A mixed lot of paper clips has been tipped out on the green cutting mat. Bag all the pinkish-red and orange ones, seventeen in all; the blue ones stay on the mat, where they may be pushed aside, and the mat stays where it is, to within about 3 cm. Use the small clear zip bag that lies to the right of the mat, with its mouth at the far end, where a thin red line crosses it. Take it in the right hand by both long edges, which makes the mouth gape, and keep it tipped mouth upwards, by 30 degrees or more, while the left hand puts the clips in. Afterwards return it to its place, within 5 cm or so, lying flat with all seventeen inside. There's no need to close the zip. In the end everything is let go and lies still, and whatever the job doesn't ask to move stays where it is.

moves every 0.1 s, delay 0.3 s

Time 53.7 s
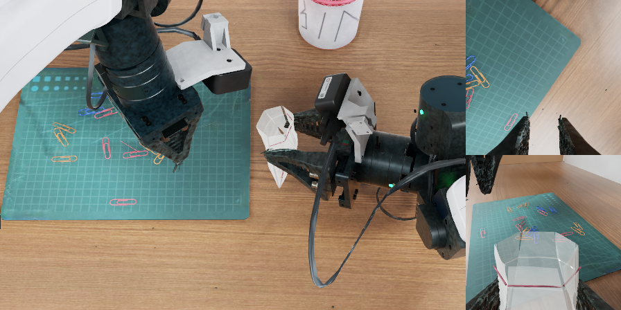C560 R503662346408520532534505594048 L477654338515598488553481417022

L465514492509523507500
L471510492506518506500
L478512495506518506500
L485513499507518506500
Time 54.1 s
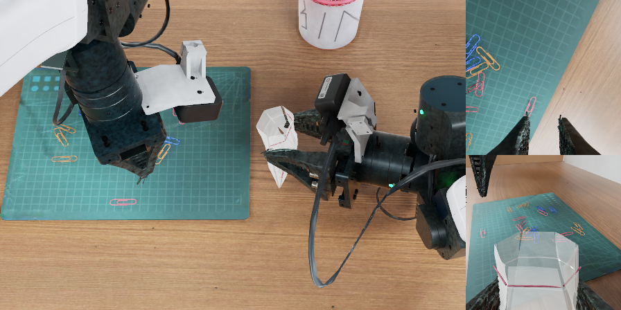C560 R503662346408520532534505594048 L468659336510599492537489408022

L486515498506517506500
L488513496504515506500
L490512497504513505500
L491511496503511505500
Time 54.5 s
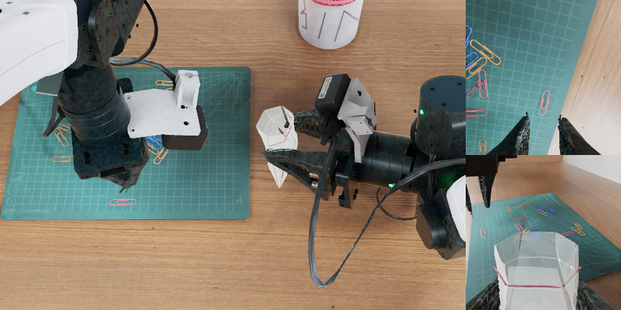C560 R503662346408520532534505594048 L464665336506600497521495402022

L491511495502510505500
L492511495501509505500
L493512495501508505500
L494513494500508505500
